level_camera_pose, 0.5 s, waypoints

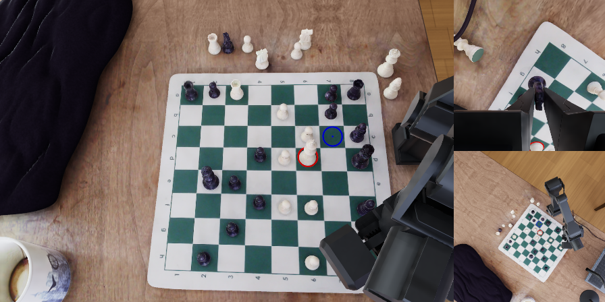R 161 518 84, 0 100 0, -86 0 -50, 8. Camera 578, -8 93 37, 100 8 0
R540629271500600500414500450008

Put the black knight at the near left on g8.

R539636273500600500411500453000
